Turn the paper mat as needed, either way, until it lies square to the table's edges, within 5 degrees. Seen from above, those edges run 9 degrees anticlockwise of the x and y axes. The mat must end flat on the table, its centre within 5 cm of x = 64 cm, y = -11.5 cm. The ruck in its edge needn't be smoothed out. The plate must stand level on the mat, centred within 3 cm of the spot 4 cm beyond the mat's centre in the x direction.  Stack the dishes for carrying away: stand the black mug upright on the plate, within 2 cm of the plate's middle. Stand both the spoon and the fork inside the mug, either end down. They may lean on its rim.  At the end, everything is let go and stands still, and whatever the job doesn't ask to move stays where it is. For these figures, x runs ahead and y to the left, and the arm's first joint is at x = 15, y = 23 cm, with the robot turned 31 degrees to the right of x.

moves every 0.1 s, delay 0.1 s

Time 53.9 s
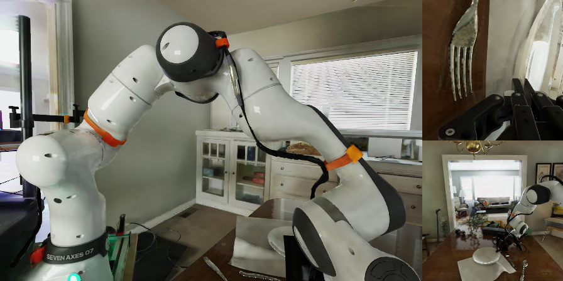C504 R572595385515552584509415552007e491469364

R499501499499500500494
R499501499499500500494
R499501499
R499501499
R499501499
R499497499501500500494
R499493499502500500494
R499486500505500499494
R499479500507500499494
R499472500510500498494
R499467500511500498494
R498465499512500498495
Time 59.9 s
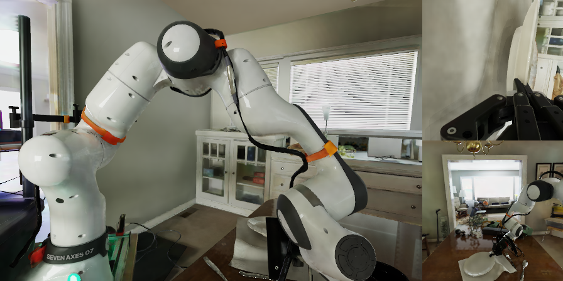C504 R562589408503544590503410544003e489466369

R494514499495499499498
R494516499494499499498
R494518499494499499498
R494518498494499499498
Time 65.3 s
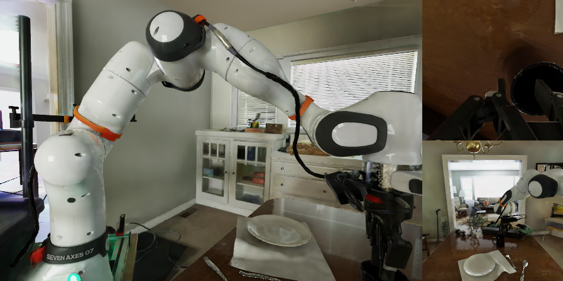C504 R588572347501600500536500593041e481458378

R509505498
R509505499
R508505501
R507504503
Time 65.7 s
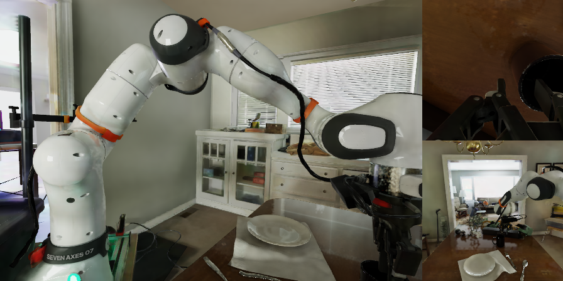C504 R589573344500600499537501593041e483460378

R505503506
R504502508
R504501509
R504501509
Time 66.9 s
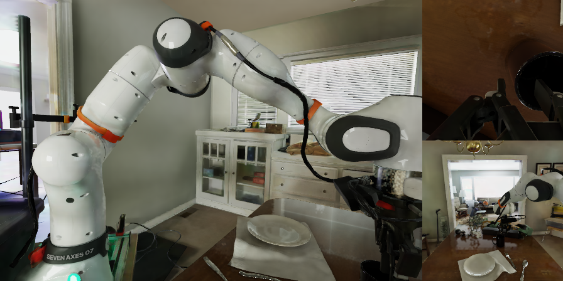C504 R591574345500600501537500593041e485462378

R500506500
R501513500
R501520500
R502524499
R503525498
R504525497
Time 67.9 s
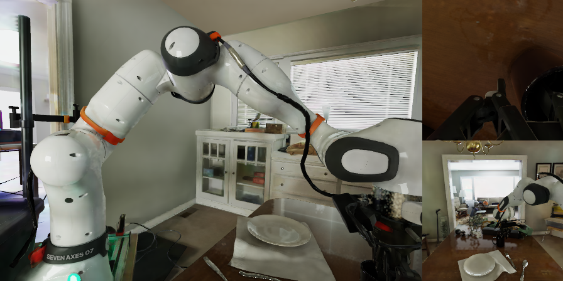C504 R590584346498600501537500593041e488466378

R504499498498501498460
R503500498498501498460
R502501499499501498462
R500501500499501499473
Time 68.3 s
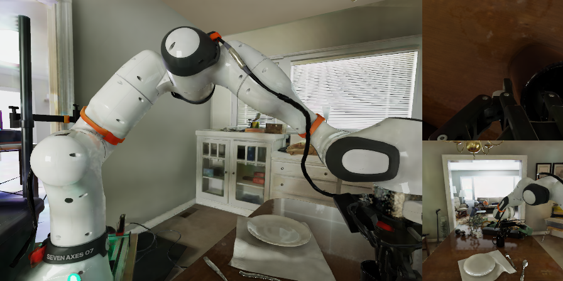C504 R591584345499600501537500593027e488466378

R499502500499501500484
R498502500499501500493
R497502500499501500493
R497502500499501500493
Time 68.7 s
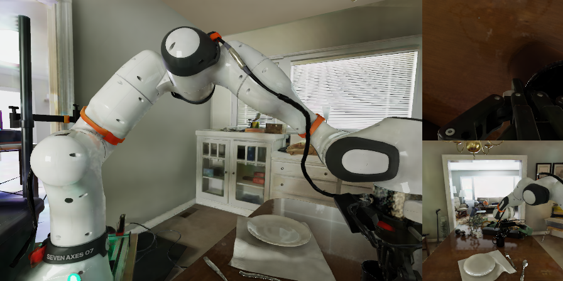C504 R592584345500600500537500593007e488466378

R497495500
R497488500
R497478500
R497468500
R497458500
R496450501
R495456501
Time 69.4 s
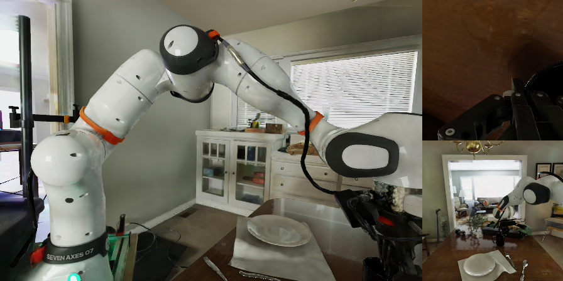C504 R592580345501600499537500593007e487465378

R494466501
R494476500
R493483500
R493486500
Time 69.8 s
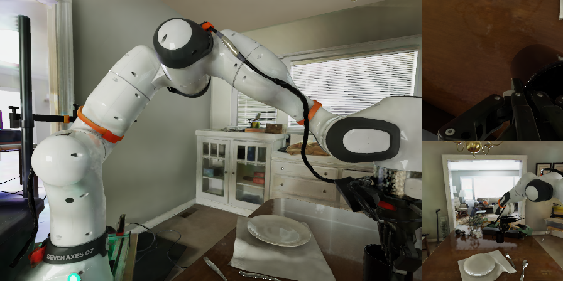C504 R592574345502600500538499593007e485462378

R494486500
R495486500
R497488500
R498492500
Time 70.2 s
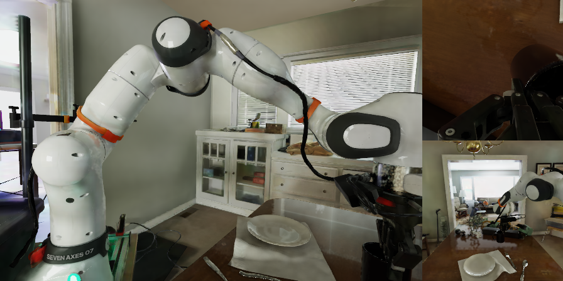C504 R591572345500600499538501593007e484461378

R499497500
hold
R500504500
R500504500
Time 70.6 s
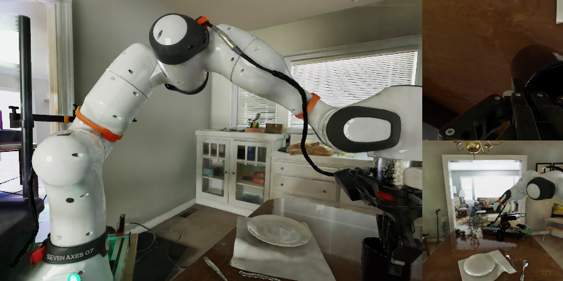C504 R591570345500600500538500593007e483460377

R501503500
R502502500
R502501500
R502501499
R502501499
R502501499
R502501499
R502501499
R502501499
R502501499
R502501499
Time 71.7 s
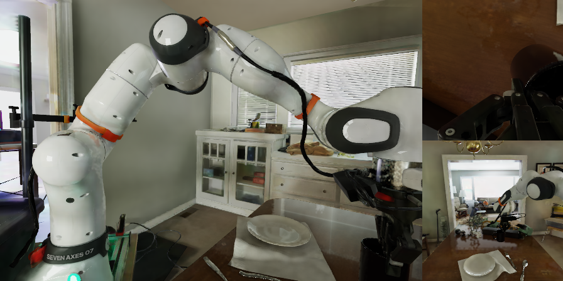C504 R590570345500600500538500593007e483460378

R502501500
R501501500
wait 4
R496493512501502500494
R491486523501503500494
R485485536501505500494
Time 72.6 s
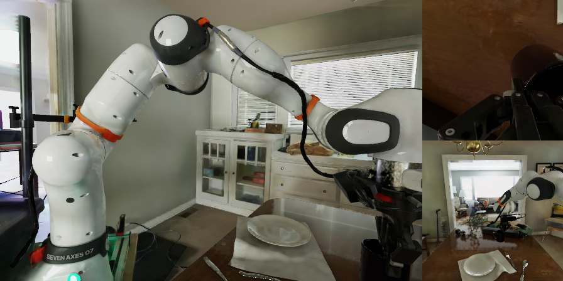C504 R591571345500600499538501592007e483460378

R477484544501506500494
R471486547501506500494
R473489534501505500494
R472491532501505500494
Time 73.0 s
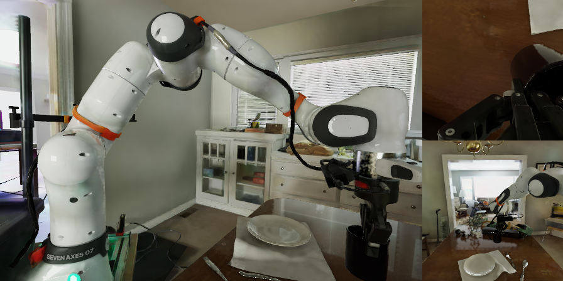C504 R588568358500600499543501590007e479457381

R471493532501506500494
R470493537501506500494
R474494529501505500494
R474494532501505500494
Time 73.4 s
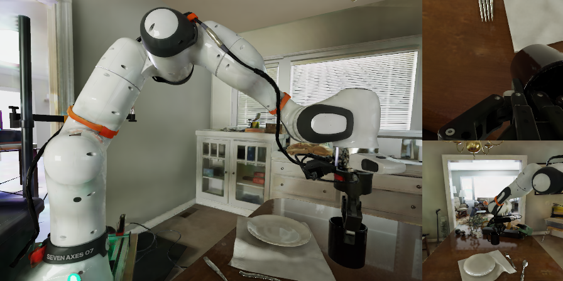C504 R583567369500600499548501588007e474453384

R473495533501505500494
R471495537501506500494
R476495529502505500494
R475495531502505499494
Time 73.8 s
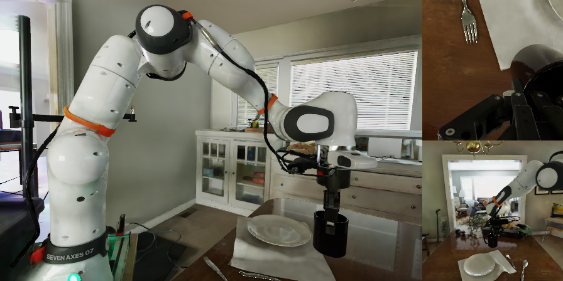C504 R578567378499600498552502585007e470451386

R474496532502505499494
R472497537501506500494
R475496529501505500494
R476497532502505500494
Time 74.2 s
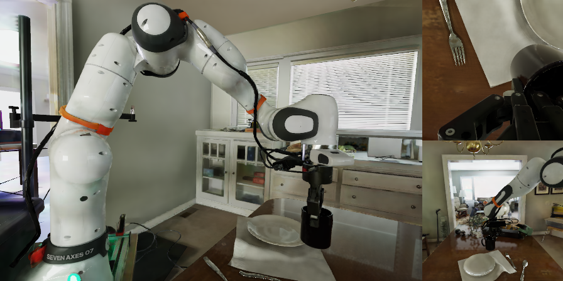C504 R573568389499600498557502582007e466448387

R475498533502505500494
R473499538502506500494
R477498530501504500494
R477499532501505499494
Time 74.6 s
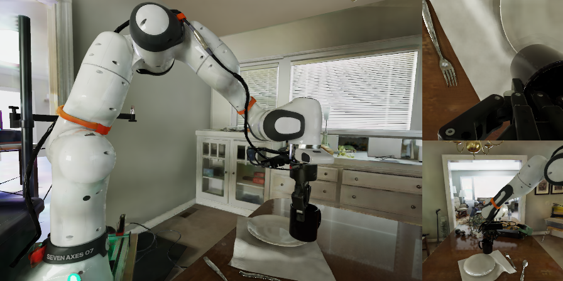C504 R568569400499600498561502579007e463447389

R476500533502505499494
R474502537502506500494
R477500528502504500494
R479502527501503500494
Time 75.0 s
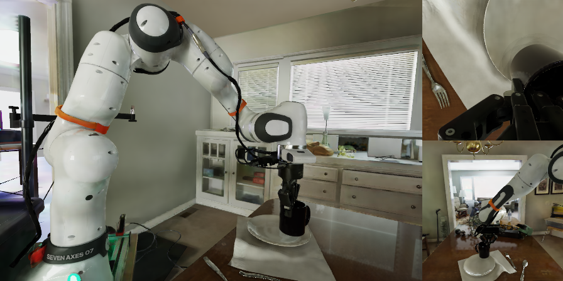C504 R563571410500600499565501576007e461446391

R481503523
R481504522
R482504520
R484503517
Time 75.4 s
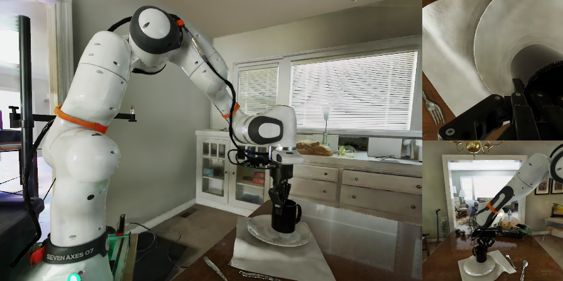C504 R559573417500600499567501574007e460446393

R488501510
R491502505
R493504502
R494506501
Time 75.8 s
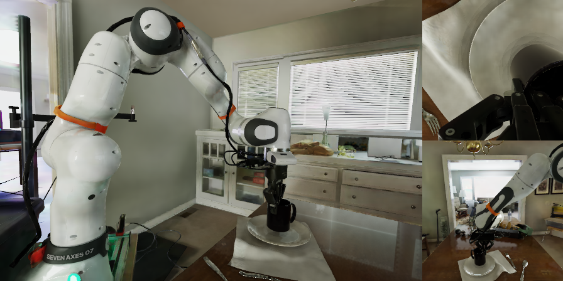C504 R556574422500600499567501574007e459446394

R494508502
R494509503
R495510503
R495508503
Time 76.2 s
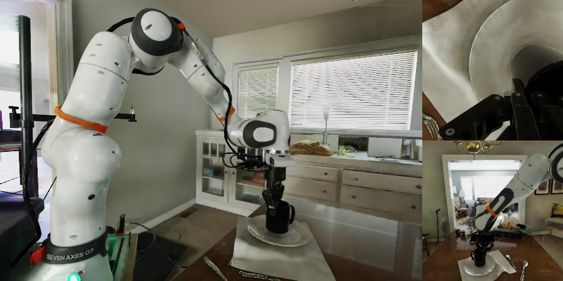C504 R555576423500600499567501575007e459447394

R496505502
R497503501
R497501501
R497500501
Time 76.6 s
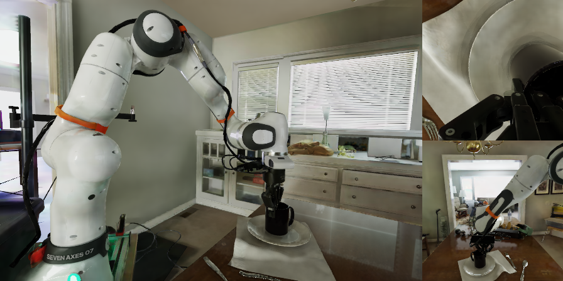C504 R555578423500600498566501575007e460447395

R497500501
R497500501
R498500500
R498499500
hold
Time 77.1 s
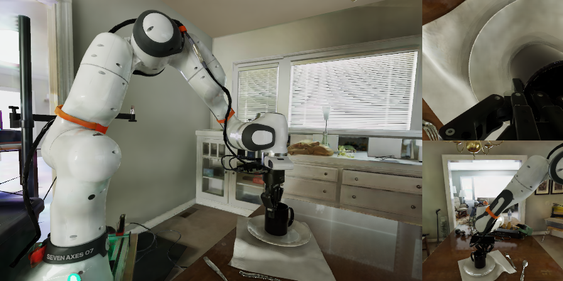C504 R555578423500600499567501574007e460447395

R499498500
R499498500
R499498500
R499498500
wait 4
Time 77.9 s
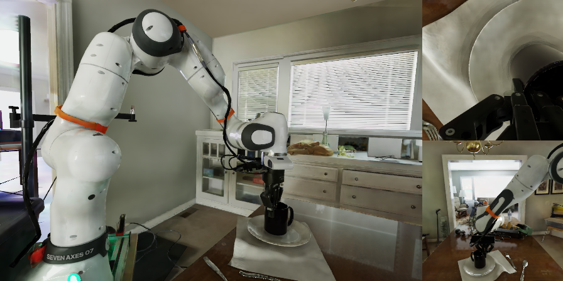C504 R554578423500600499567501574007e459447395

hold
hold
hold
hold
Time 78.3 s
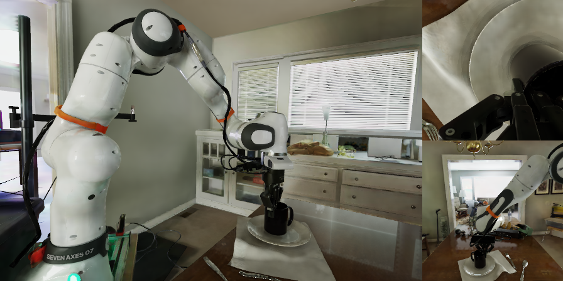C504 R554578423500600499567500574007e459447394

R500500500500500500529
R500500500500500500529
R500500500500500500528
R500501499500500500517
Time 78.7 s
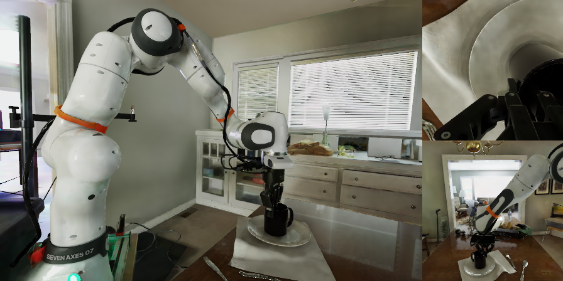C504 R555577423500600500567500574023e459447394

R499490499500500501508
R499477498
R489465489502502504500
R479456478505505508500
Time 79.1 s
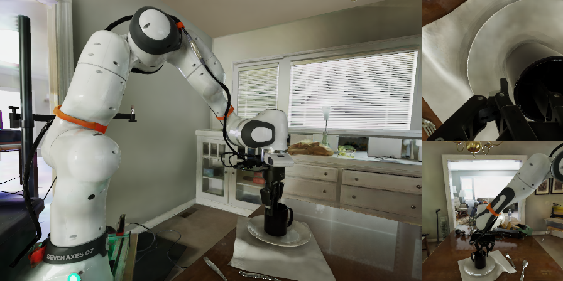C504 R555574424500600501567499574035e458445392

R471466467506507509505
R465480460507507510505
R461494461508507510500
R459505463508507510500
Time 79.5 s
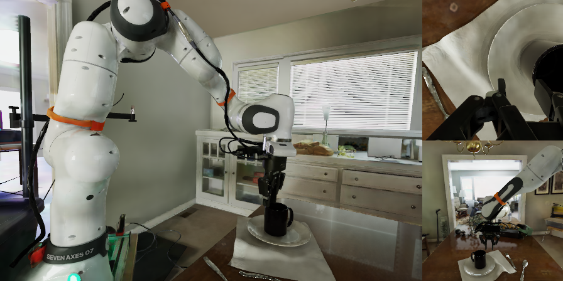C504 R549564415493599508572499570041e452441383

R460510465509507509500
R461511467509506509500
R462512467509507509500
R463512467509507509500
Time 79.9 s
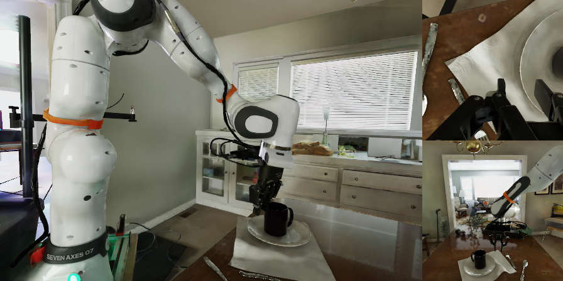C504 R540567406487598516576499565041e449438376

R464512468509507508500
R465514469510507508500
R465515469510507508500
R467515469510507508500
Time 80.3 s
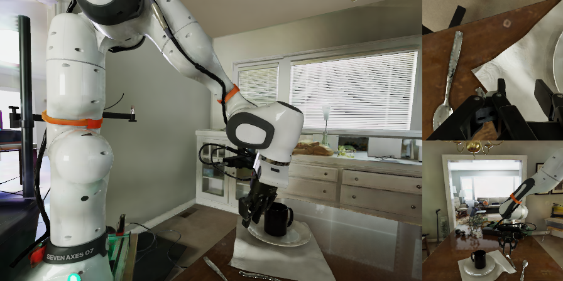C504 R529572394480594528580500560041e446437371

R468516469510507508500
R469517470510507507500
R472517472509507507500
R480514478507506506500
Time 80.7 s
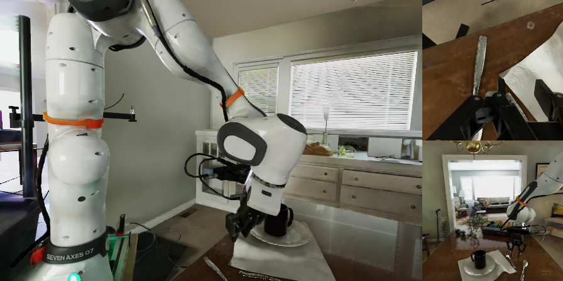C504 R520576386476589538584499555041e446437368

R485515481505505505500
R490517484503504504500
R491518485503503504500
R492517486502503505500
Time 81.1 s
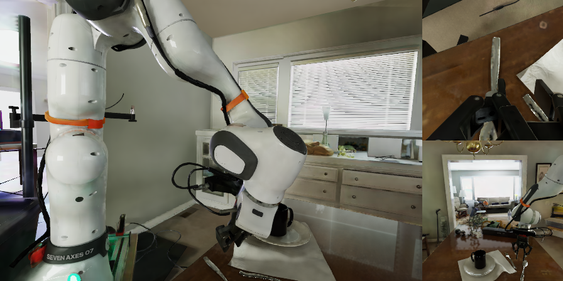C504 R514580381476585546586497550041e448438367

R494516486501502505500
R496513487501502504500
R497512488501502504500
R497511488501502503500
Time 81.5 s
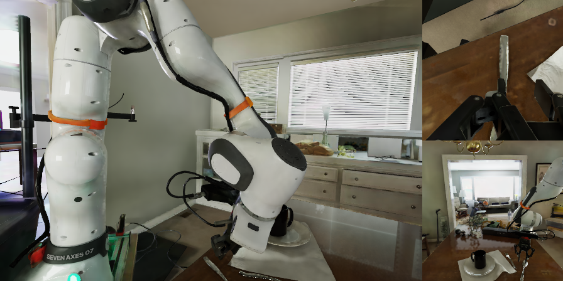C504 R511584379474583549587498549041e451439368

R498510488500502503500
R498509488500502503500
R499507490500502503500
R500505492500501503500
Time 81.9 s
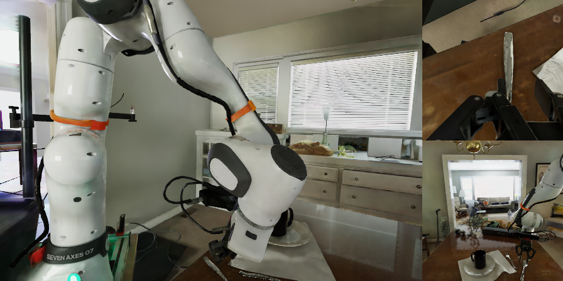C504 R510586377474582551588498548041e453439369

R501504493499501503500
R502504493499501503500
R502503493499501503500
R503503493
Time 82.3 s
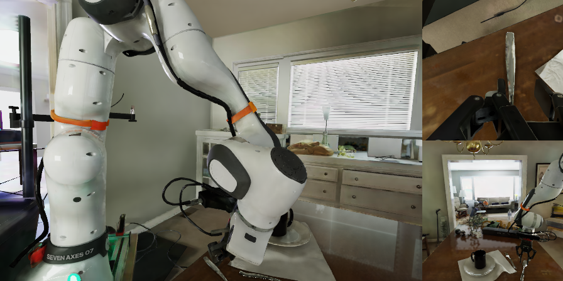C504 R509586377474582551588498548041e453440369

R503503494
R504502495
R503502498
hold
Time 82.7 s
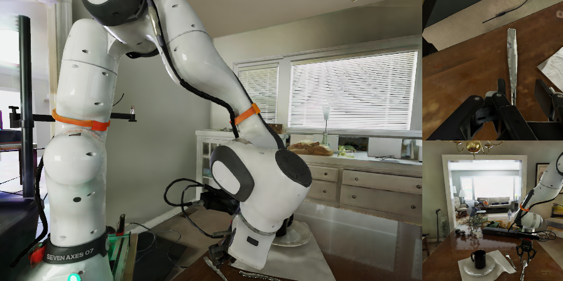C504 R510587375473582551588500547041e456441370

hold
R499499502
R499499502
R499499502
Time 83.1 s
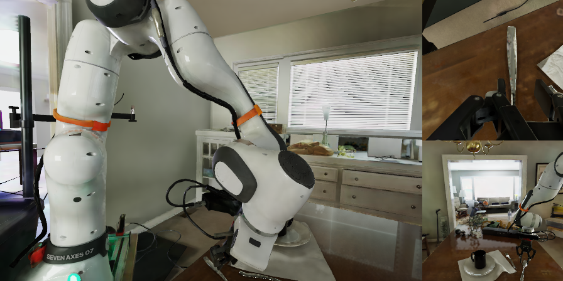C504 R510587375472582550588501548041e457441371

hold
hold
hold
hold
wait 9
